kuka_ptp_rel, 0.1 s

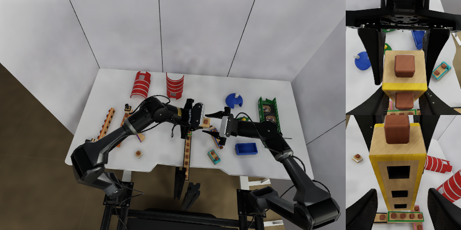R joints 21 65 -54 62 50 -103, 228 -62 276, 29 86 -43, 92 -12 38, 54. L joints -50 83 -88 -18 57 59, 217 -32 302, 20 -70 -68, -93 9 -37, 31. Camera -149 49 993, 49 3 -87, 7 -100 1

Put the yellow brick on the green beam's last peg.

R: PTP_REL {A1 -3.17, A2 -1.12, A3 -0.51, A4 -0.11, A5 3.36, A6 0.09}
R: GRIP(55.7)
L: GRIP(0.0)
